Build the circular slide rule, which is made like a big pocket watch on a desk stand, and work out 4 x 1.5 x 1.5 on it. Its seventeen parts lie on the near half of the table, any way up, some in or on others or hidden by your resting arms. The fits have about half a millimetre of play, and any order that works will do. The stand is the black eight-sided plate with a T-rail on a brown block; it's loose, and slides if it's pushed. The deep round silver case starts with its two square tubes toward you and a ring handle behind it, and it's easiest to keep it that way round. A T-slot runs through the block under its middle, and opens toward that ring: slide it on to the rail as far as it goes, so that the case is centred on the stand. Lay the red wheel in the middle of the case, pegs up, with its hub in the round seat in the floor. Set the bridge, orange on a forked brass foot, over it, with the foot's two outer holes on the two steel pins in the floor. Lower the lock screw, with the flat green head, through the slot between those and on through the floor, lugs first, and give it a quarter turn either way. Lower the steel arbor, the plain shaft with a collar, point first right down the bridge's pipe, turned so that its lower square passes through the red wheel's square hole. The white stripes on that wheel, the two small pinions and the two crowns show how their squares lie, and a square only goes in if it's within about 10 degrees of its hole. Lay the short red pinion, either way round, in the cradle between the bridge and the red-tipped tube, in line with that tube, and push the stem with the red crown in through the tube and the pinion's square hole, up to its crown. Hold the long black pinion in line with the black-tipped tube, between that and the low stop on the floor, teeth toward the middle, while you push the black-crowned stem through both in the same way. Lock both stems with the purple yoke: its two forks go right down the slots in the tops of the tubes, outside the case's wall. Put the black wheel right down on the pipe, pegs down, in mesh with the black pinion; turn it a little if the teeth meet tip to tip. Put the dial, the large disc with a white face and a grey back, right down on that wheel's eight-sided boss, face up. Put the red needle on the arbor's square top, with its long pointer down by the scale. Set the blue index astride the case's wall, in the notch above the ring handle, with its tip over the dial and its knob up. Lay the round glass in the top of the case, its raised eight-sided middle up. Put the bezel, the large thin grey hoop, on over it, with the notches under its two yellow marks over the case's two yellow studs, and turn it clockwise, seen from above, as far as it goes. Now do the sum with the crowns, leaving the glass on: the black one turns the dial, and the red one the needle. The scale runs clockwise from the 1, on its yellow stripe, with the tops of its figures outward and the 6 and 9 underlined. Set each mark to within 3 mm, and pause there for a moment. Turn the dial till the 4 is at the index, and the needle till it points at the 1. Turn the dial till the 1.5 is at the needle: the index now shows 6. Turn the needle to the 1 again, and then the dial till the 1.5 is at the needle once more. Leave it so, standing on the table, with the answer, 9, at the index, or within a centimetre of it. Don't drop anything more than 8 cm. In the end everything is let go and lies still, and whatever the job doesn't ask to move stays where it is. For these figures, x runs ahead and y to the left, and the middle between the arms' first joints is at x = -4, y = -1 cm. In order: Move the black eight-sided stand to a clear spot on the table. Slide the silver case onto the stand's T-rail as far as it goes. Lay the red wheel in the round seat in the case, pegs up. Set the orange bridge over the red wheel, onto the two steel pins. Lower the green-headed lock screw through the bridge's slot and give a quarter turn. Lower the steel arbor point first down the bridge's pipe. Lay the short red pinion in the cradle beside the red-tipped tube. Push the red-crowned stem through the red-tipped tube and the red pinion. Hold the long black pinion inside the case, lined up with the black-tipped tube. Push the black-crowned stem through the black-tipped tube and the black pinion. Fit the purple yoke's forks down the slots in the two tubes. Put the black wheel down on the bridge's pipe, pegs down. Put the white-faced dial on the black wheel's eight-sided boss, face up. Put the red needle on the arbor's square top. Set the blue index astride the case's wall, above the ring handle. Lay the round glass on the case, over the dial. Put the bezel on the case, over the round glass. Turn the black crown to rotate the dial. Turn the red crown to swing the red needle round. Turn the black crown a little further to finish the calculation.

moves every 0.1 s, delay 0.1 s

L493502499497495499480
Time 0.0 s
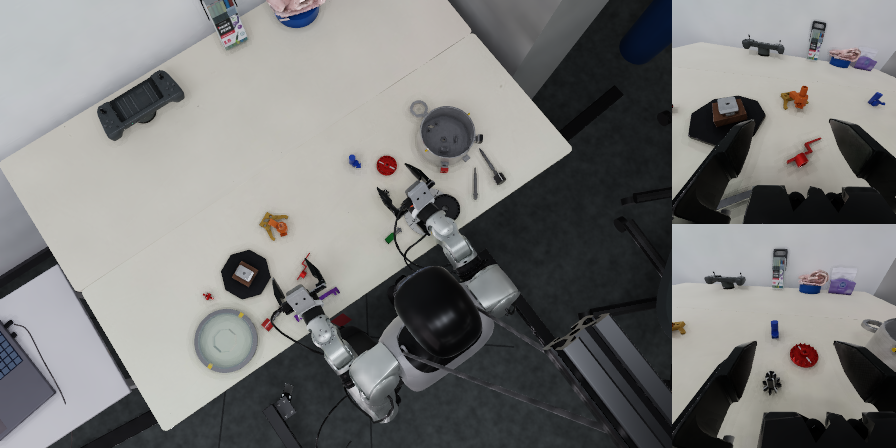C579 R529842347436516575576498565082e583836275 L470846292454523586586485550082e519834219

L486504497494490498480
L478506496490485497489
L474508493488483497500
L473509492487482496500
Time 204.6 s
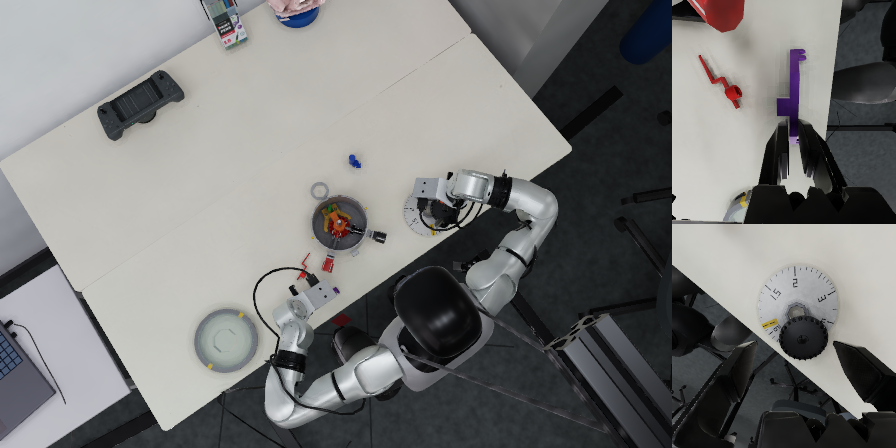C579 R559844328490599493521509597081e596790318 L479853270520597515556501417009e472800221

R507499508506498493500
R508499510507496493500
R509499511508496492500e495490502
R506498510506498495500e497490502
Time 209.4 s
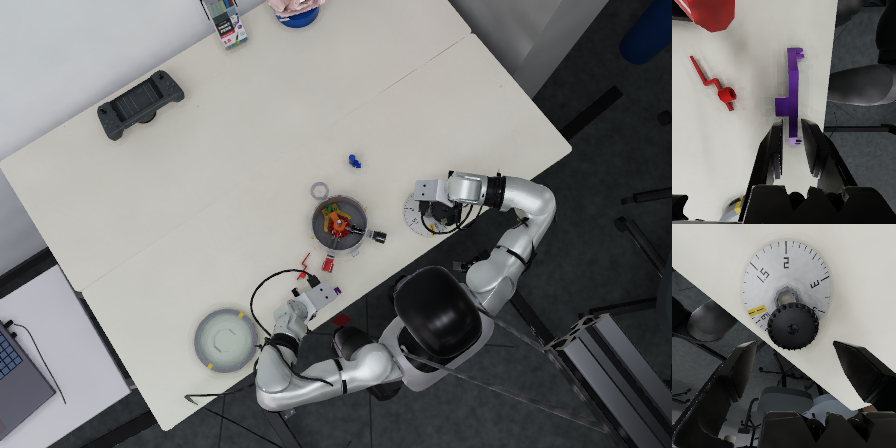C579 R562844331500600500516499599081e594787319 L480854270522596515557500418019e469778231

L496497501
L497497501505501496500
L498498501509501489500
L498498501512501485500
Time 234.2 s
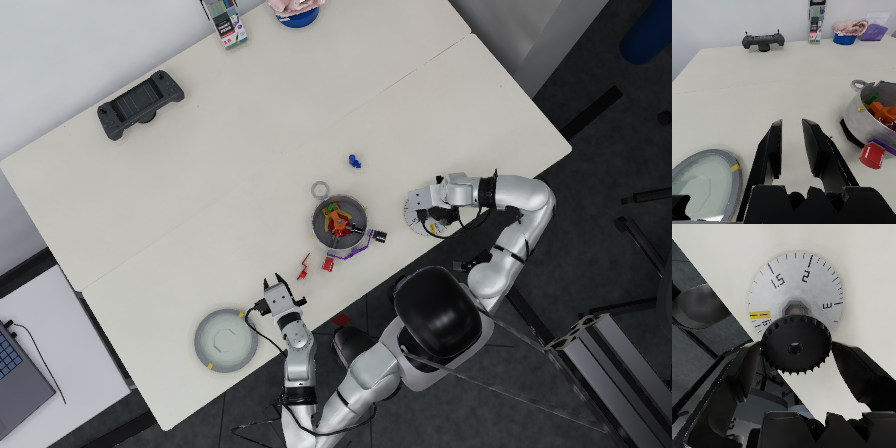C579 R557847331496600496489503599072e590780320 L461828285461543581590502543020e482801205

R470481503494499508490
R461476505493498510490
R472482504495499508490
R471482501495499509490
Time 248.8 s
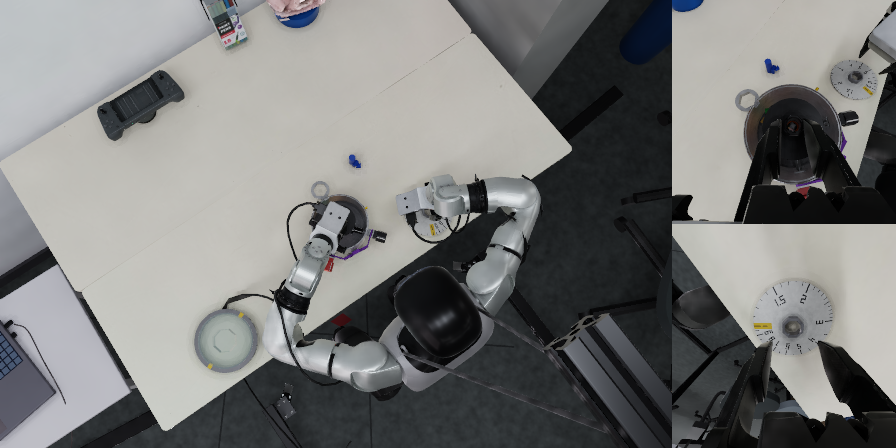C579 R553845330501600501482500598047e587789322 L498831318532571562589500454022e470800253

L500507501
L501506501
L500507500
L500505501
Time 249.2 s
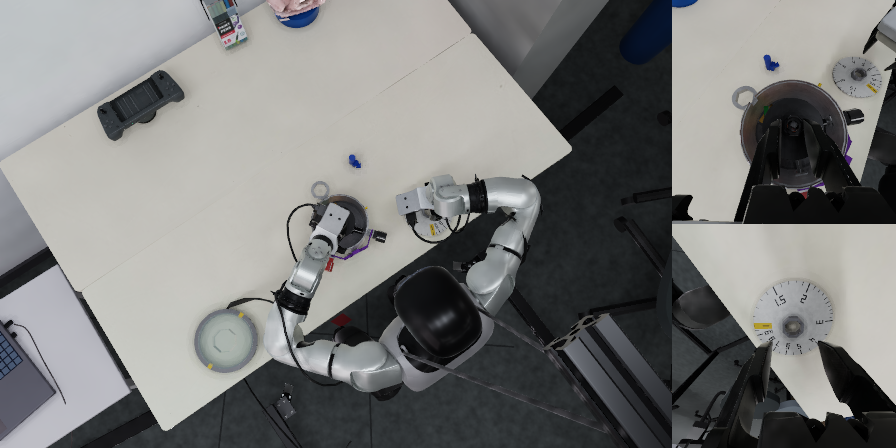C579 R553845330501600501483500598047e587789322 L498834318532571562589500454022e470802252

L500505500
L500506501
L500507500
L500507501
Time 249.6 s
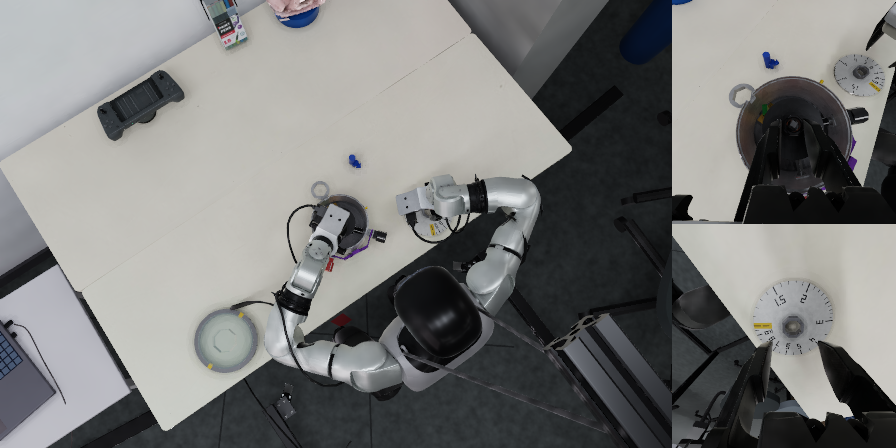C579 R553845330501600501483500598047e587789322 L498836318532571562589500453022e470803252

L500507501
L500507501
L500506500
L500504500
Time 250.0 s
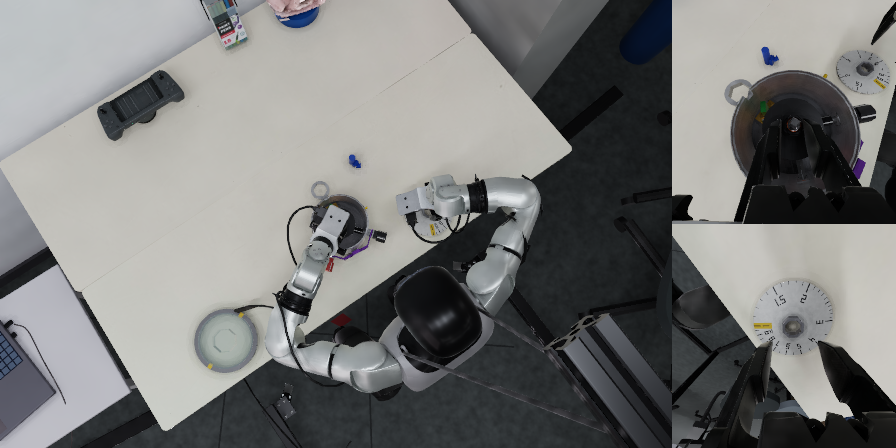C579 R553845330501600501483500598047e587789322 L498839318533571562588500453022e471804251

L500504500
L500504500
L500500500
hold
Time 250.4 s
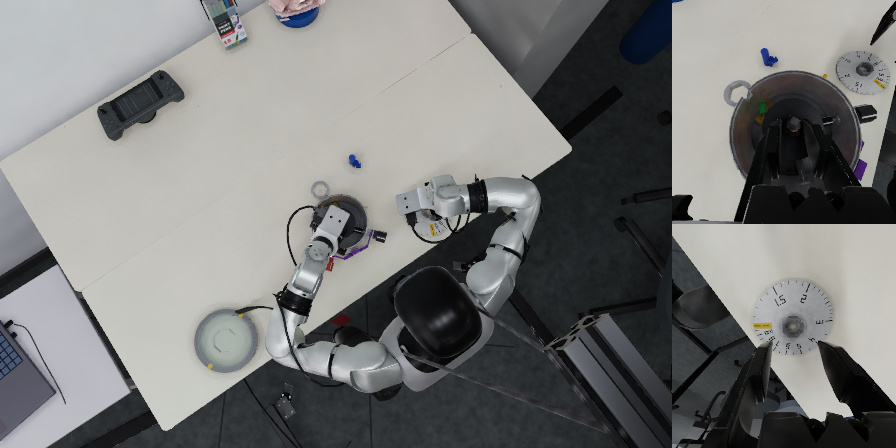C579 R553845330501600501483500598047e587789322 L498839318533571563588500453022e471804251

hold
hold
L499500500500500500514
L499500500500500500512
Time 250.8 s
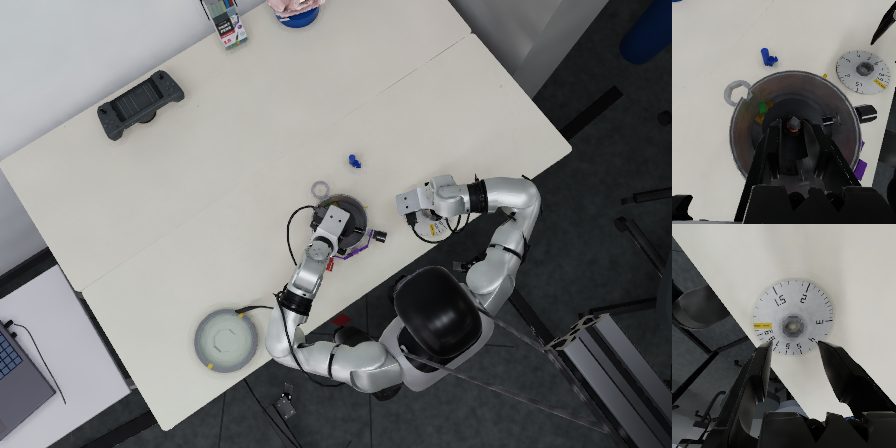C579 R553845330501600501483500598047e587789322 L498839318533571562588501453025e471804251

L500500500501500500508
hold
hold
hold
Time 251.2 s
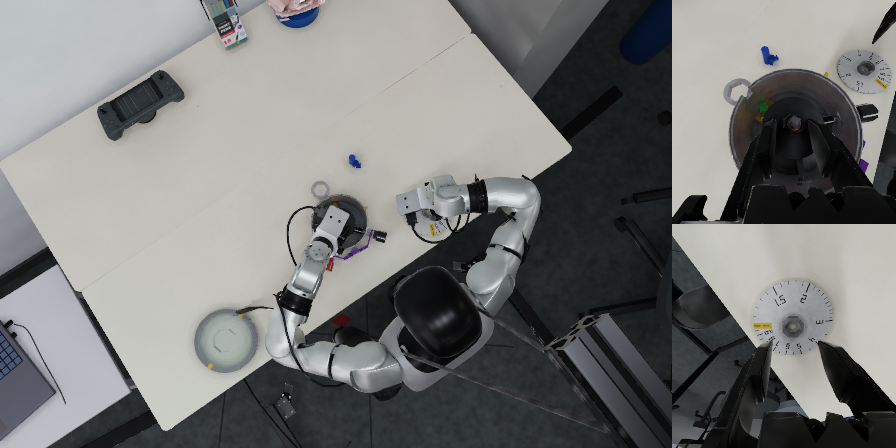C579 R553845330501600501483500598047e587789322 L498839318533571563588500453033e471804251

hold
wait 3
R500509500
R500517501
R498519502501499500500
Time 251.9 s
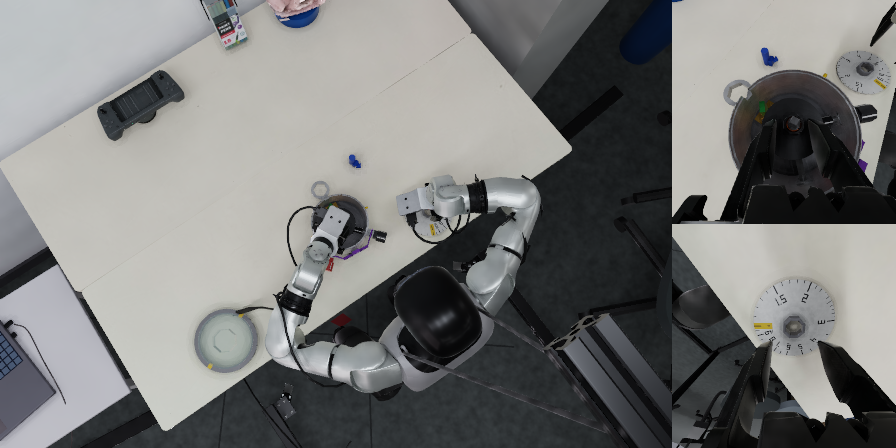C579 R553848329502600500483501599047e587791322 L498839318533570563588501453033e471804251

R497512503
R499510502
R500510500
R499510500
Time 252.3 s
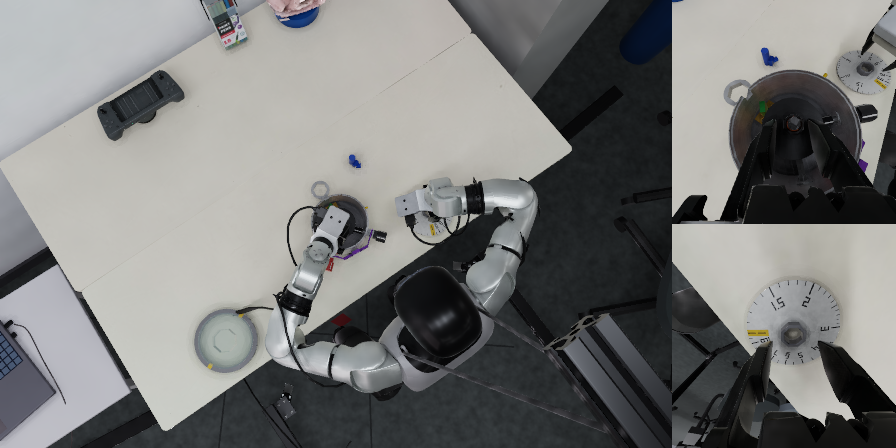C579 R553853330501600501483499598047e587794322 L498839318533570563588501453033e471804251

R499509500
R499509500
R500509499e498499501
R500508500e497498501
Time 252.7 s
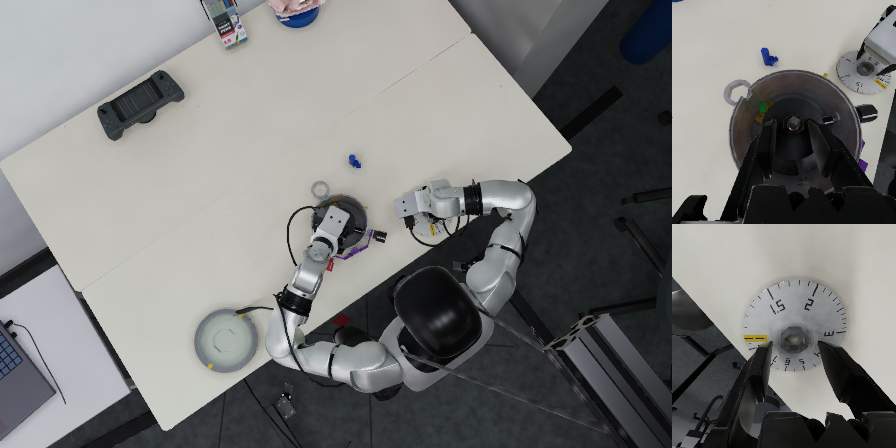C579 R553855331501600502482498598047e587795322 L498839318533570563588501453033e471804251

R500505498499499500474
R500503498500499500474
R500501498500500500485
R500501499500500500490
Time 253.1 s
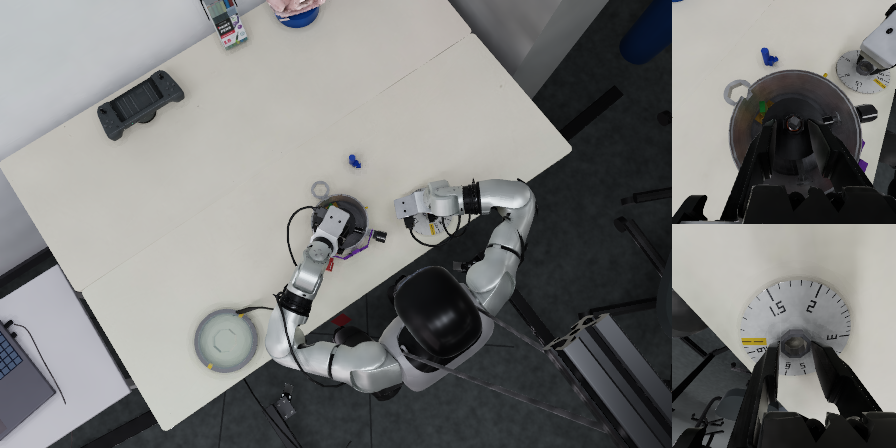C579 R553857330501600502482499598031e586795322 L498839318533570563588501453033e471804251

R500501499500500500490
R500501499500499500490
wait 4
R500494499 L498495497
R500487499 L496491493
R494475497499497499490 L491484488
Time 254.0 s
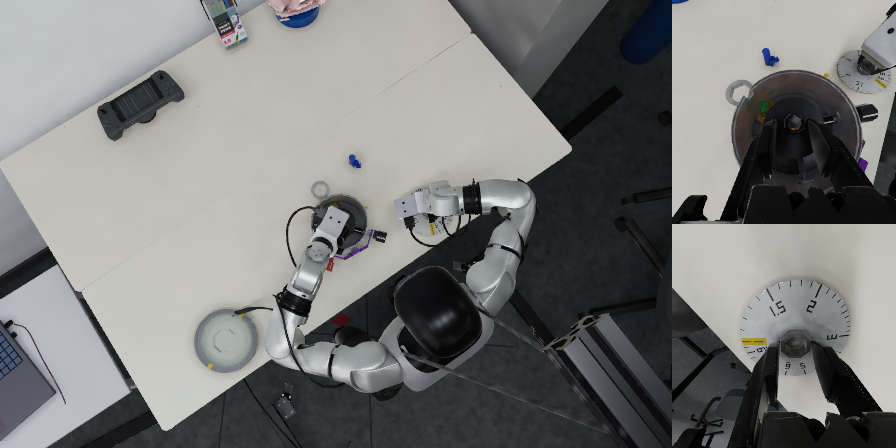C579 R553855331501600502481498598031e586793322 L497838317531571564589502454033e470803250

R488467496499494499490 L489479485
R481465494499491499490 L481479488499502499495
R479469491499489499490 L477481492499504499495
R477470492499488499490 L471484496500504499500
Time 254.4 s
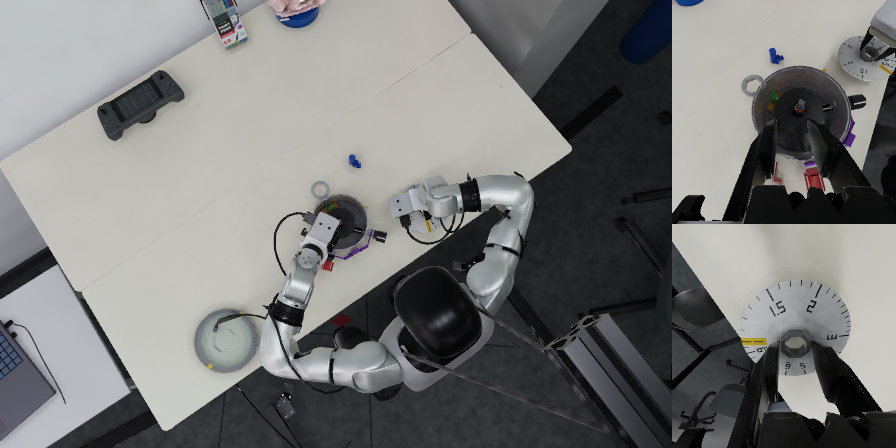C579 R547844330500600502474498596031e582787324 L491832313533571562588501453030e468799245

R475472492499487499490 L468494490500503500500
R473474493499487499490 L469504482499503500500
R473477493499487499490 L470508478500503500500
R472478495500487499490e475477497 L476514475500504500500
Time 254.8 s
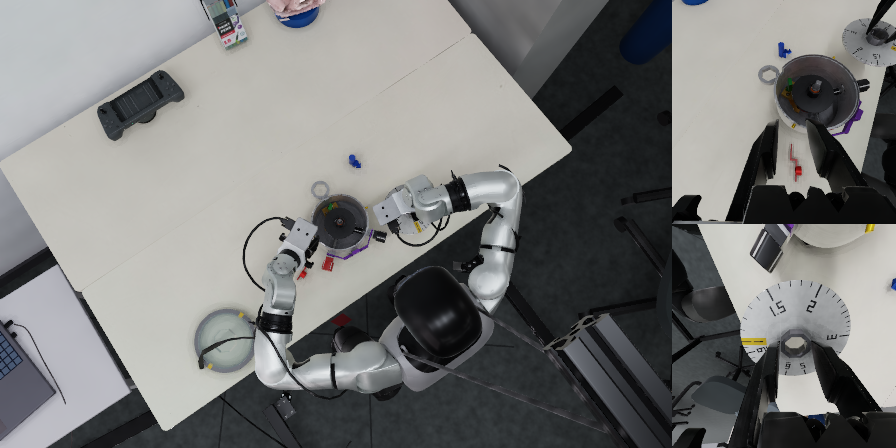C579 R536833326500600502455498589031e573779324 L479831307536571560586500449029e467794237

R470479495500486499490e475478495 L479518473500503500500
R471481494499486499490 L483520473500503500500
R472485494499487499490 L487520474501503501500
R469484496500487501490 L490523473501503501500
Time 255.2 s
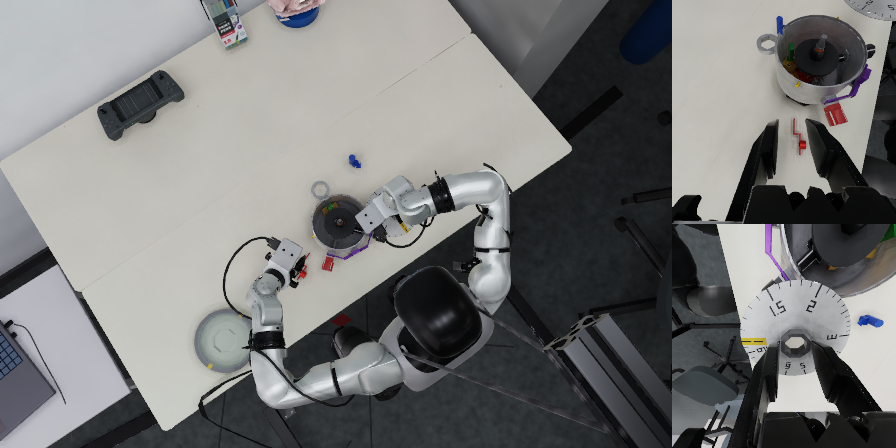C579 R527828324500600501441499581031e565773323 L474837298538572559585499447029e468794230

R469484496501487501490 L492524472
R467485497501486501490 L495524474501502500500
R465487496501484501490 L496526473
R469489498501487501490 L497523477
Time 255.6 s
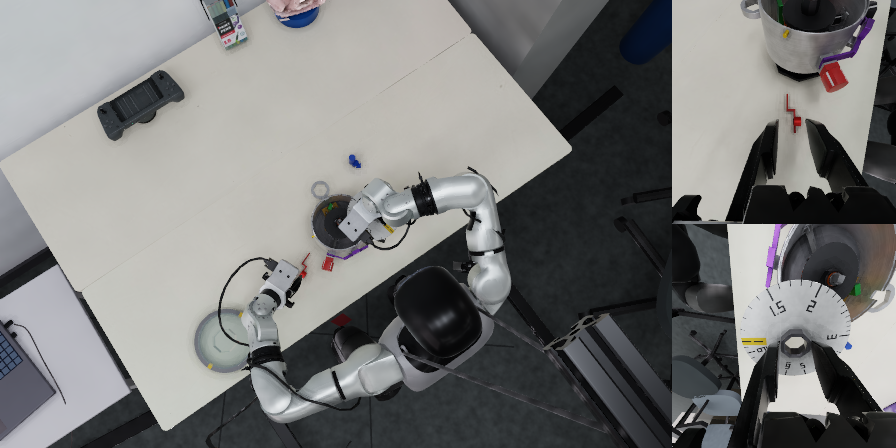C579 R514823321500600500426500567031e556771320 L472847287540571557583499444029e470794223

R466493498501486501490 L497513487
R466496498501486501490 L497504495
R469497498501487502490 L497502497
R479503502502492502490e485499490 L497503497
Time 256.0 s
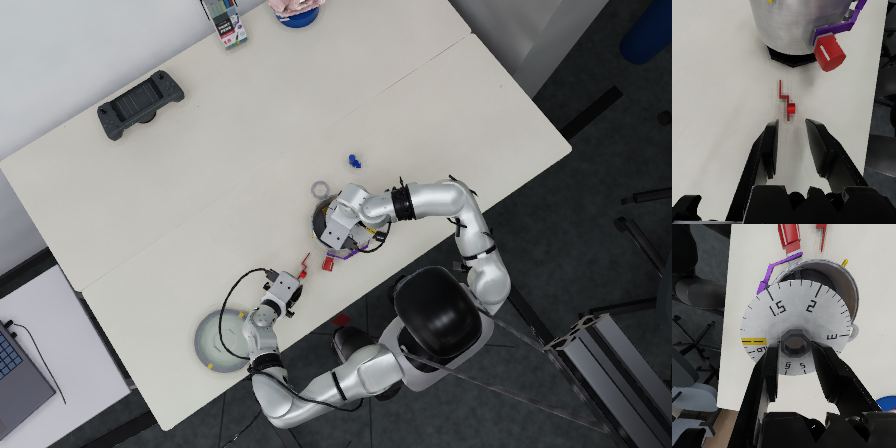C579 R503823318500600500415500552031e547772317 L472850284540571558582500443029e471795221

R486508502501495501490e489500493 L497503497
R489510500501496500490 L498503497
R491508501 L499502497
R495504503501499501490 L499502498
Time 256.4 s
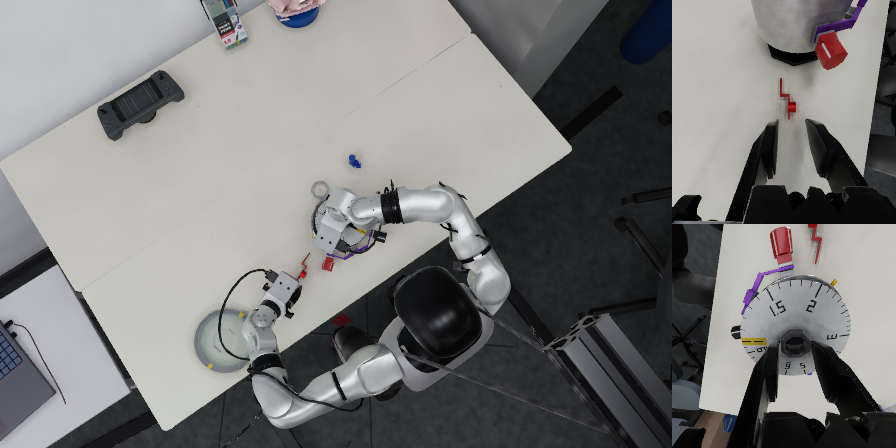C579 R499827318500600500411500546031e543773314 L471850283539571558583500444029e471795221

R497503503
R498503503
R499505503
R499505503
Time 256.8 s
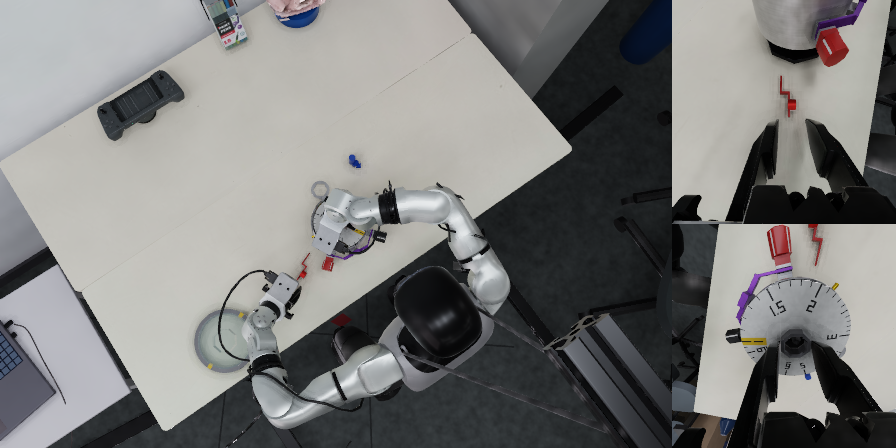C579 R499830318499600500411499546031e543775315 L471851283539572558583500444029e471794221

R499505502
R499503502
R499501502
R499499502
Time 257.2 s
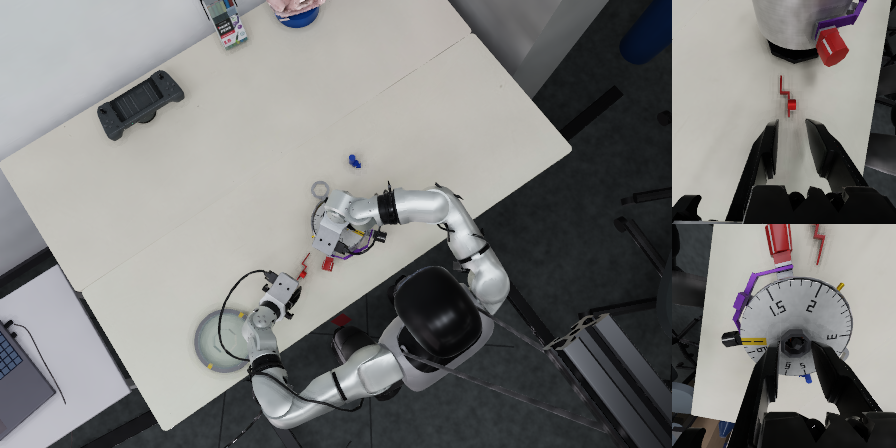C579 R499832318499600500411499546031e542776315 L471851283539572558583500444029e471795221

R499498502e498495497
R499497502
R499497501
R498496502
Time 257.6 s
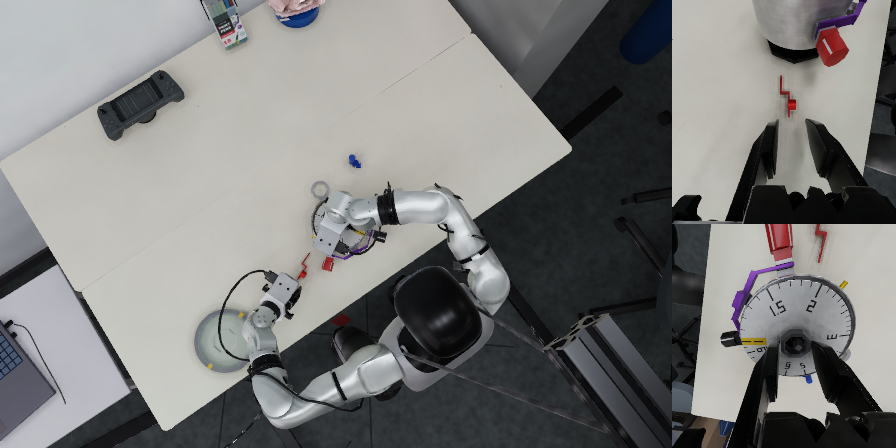C579 R499832318499600501411499546031e542776314 L471851283539572558583500444029e471795221

R498496502
R499497501
hold
hold
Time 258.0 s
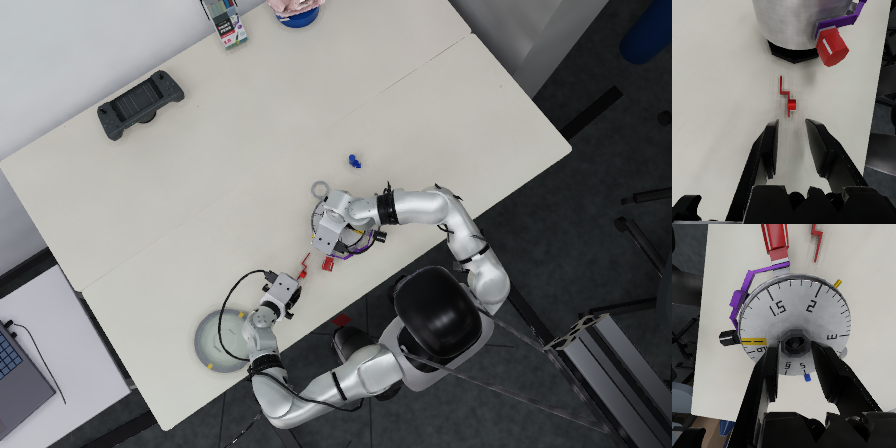C579 R498832319499600501411498546031e542775314 L471851283539572558583500444028e471795221

hold
R500501501
R500502501499500499490
R500502501
R501502501
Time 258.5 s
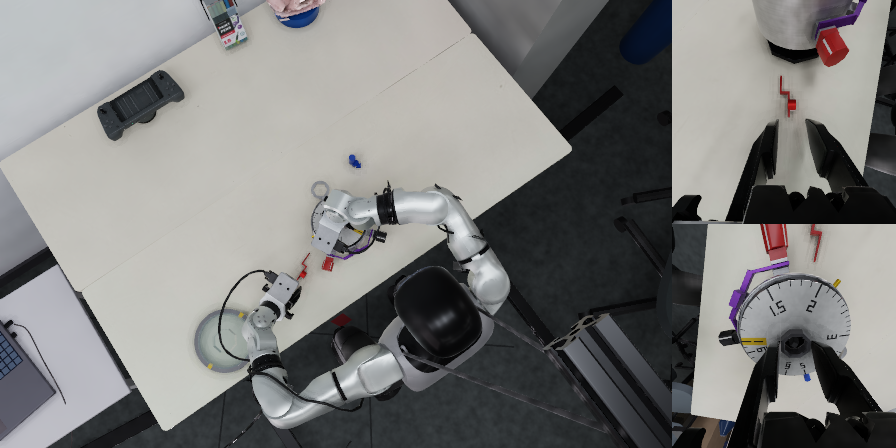C579 R498831319499600501411498546031e542775314 L471851283539572558583500444029e471795221

R502504501
R502506500
R501507500
R501507500
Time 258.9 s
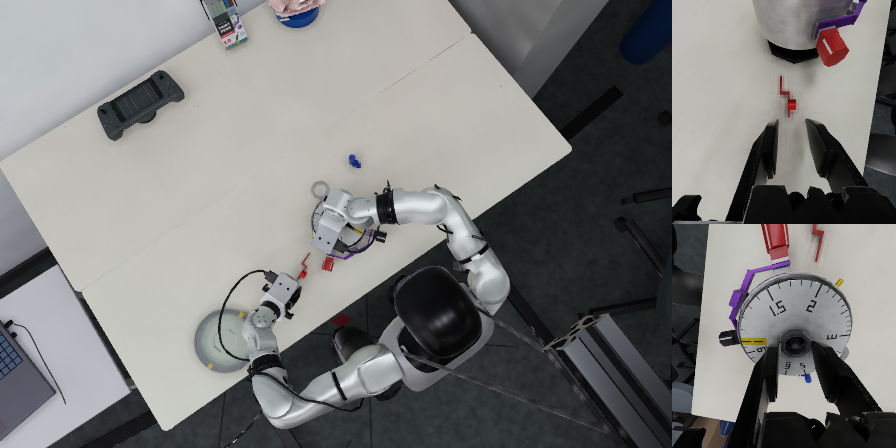C579 R498832319499600500411499546031e542776314 L471851283539572558583500444029e471795221

R500508500
R500507500
R500508501
R500509501
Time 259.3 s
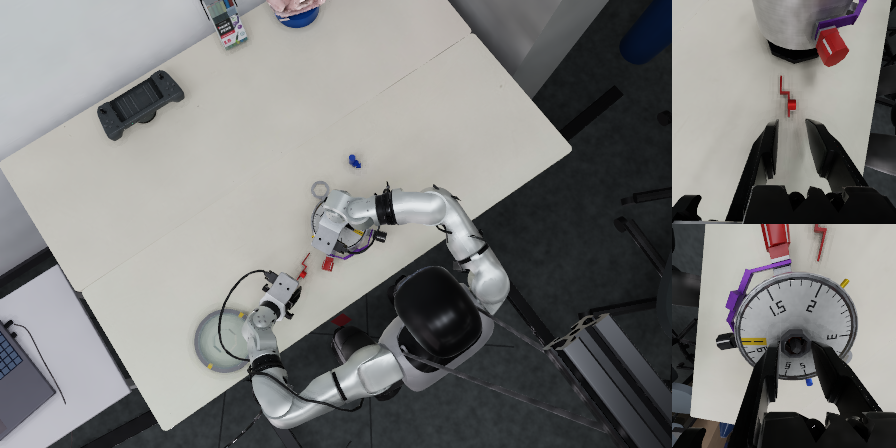C579 R498835319499600500411499546031e542777314 L471851283539572558583500444029e471795221

R500509500
R500507500
R500505500
R500504500
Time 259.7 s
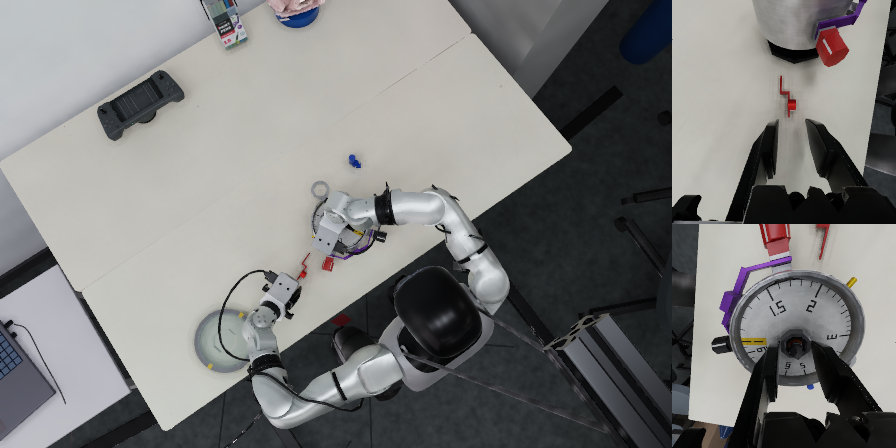C579 R498837319499600500411499546031e541778314 L471851283539572558583500444029e471795221

R500503500
R500503500
R500503500
R500503500
R500503500
R500500500
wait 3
R500500500500500500514 L504506506
R500500500500500500512 L507511510
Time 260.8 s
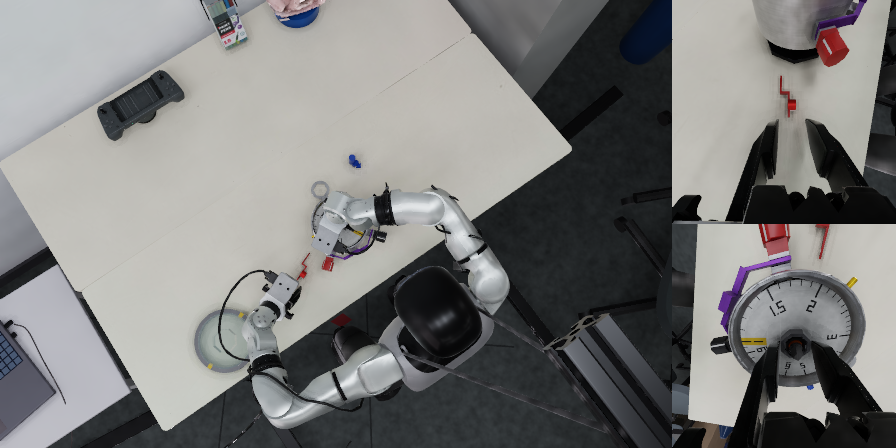C579 R498837319500600500411499546034e541778314 L472851284540571558583499444029e471796222

R500500500500500500508 L508514511499500500500
L503511505
L502509504
L502508504
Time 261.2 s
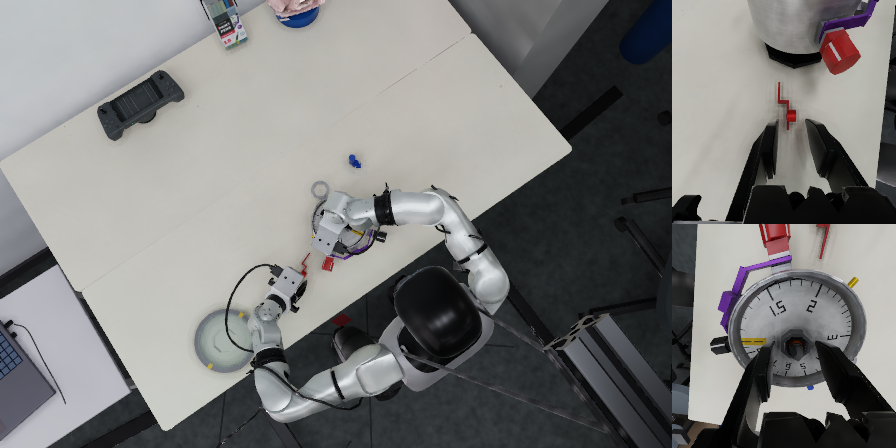C579 R498837319500600500411499546041e541779314 L474855287540571558583498444029e470799224

L503508505
L502507504
L502507504
L502507504
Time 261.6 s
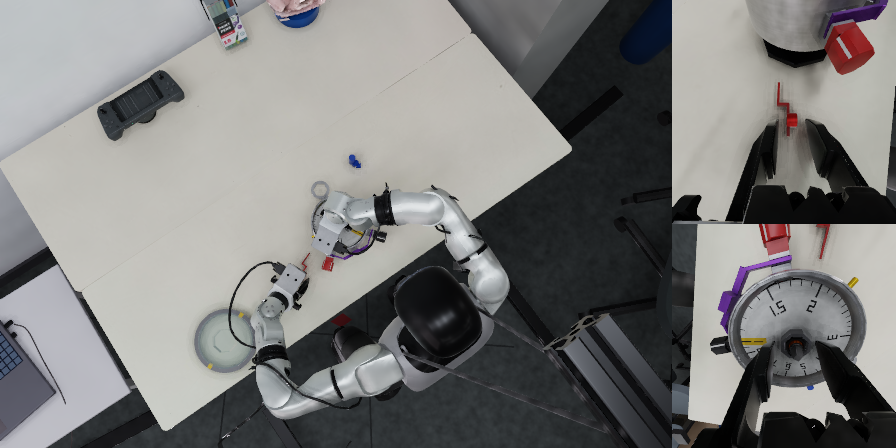C579 R498837319500600500411499546041e541779314 L476857289541571558583498444028e470801225

L502507504
L501504502500500501478
L500502500500500501478
L499501500500501501490
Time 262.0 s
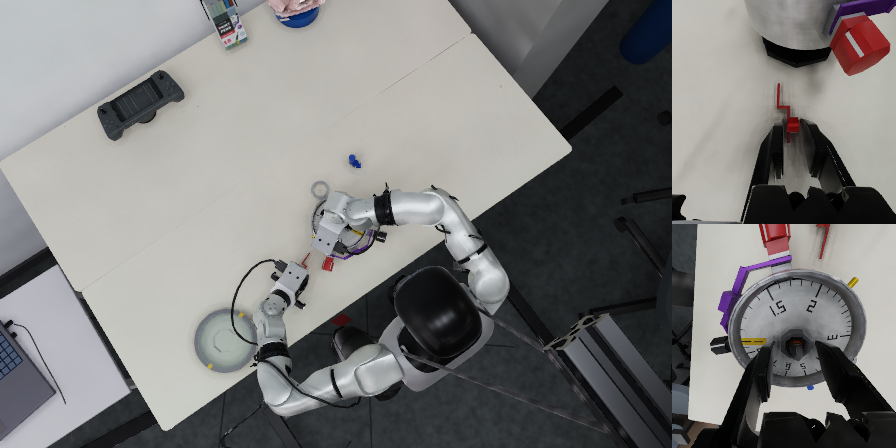C579 R498837319500600500411499546041e541779314 L476858290540571558583498445012e470803226

L500501500500501501495
L500501499500501501495
L500501499500500501495
hold
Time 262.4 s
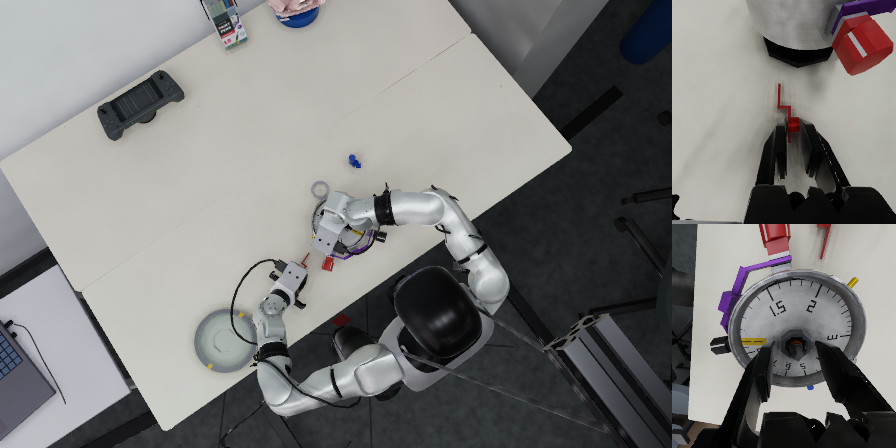C579 R498837319500600500411499546041e541779314 L476858290540571558583499444012e470803226

hold
hold
hold
R500492500 L500493499
R500484500 L500486499
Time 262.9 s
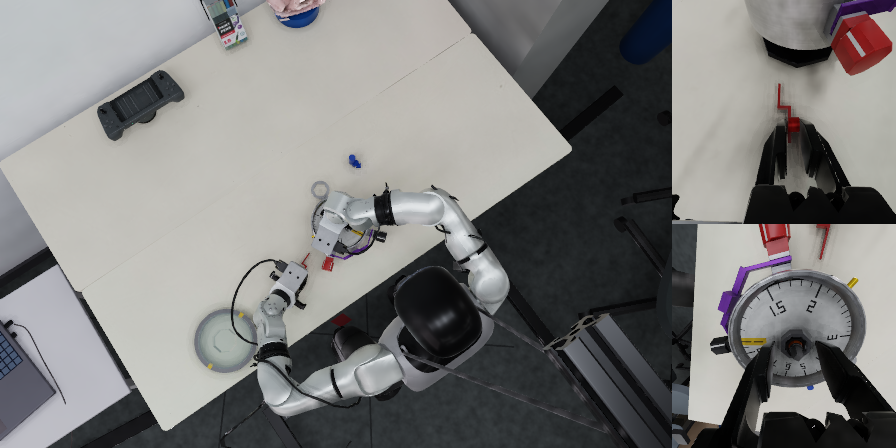C579 R498837319499600501411499546041e542777314 L476858290539572558583499444012e470802226

R502474501504498503480 L500474506500500497490
R504470500507495506480 L500463516502500494490
R506469498510491510488 L498453525502500491490
R506470498512489512500 L496448529501500488490
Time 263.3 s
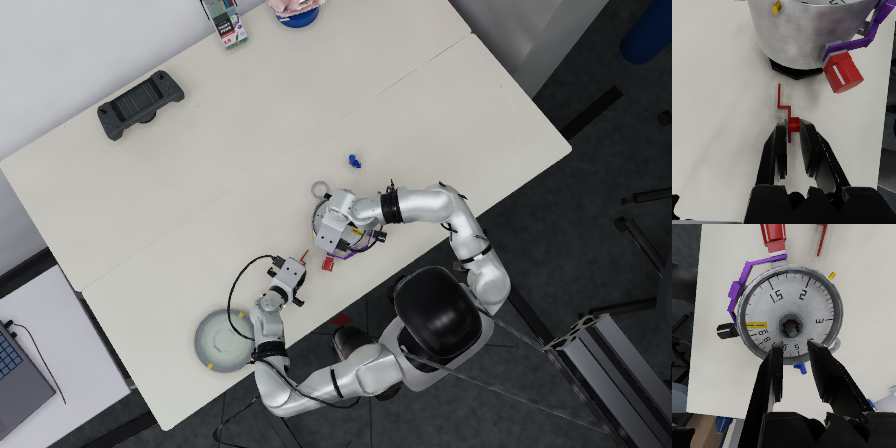C579 R499826321492599509410489542022e546771315 L476848293543570557582496443012e469799229

R507470496514488512500 L497445534501499484490
R506470497515487512500 L500445534500499481490
R506469498515487513500 L504448533500499478490
R506470499515488513500 L505450532500499477490
